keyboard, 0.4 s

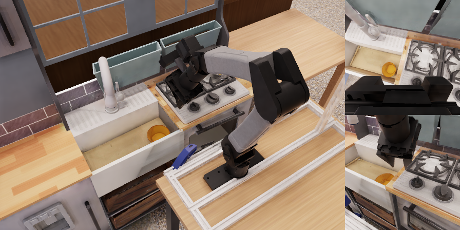R 39 752 705, -38 87 32, 70 5 71, 36. Camera 812, 0 75 66, 100 0 0

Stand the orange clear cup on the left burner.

> a74 f39 s42 k3 e1 l2
